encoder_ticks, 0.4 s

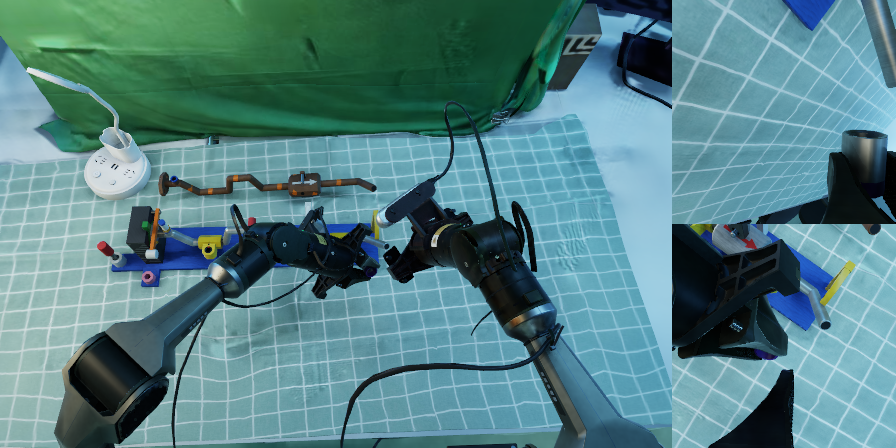R joints 21 83 -75 4 58 -19, 337 -168 217, 40 20 -90, 57 -82 7, 78. L joints -42 114 -93 -39 44 -56, 330 -104 129, 7 -68 -73, 59 -56 58, 22. Camera 48 -27 902, 43 -3 -90, -3 -100 2
2288,2987,1196,2095,2712,1835,78,1575,3346,994,1602,2546,1414,22

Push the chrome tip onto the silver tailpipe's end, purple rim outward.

2384,2921,1194,1920,2706,1730,98,1544,3431,901,1563,2453,1182,8
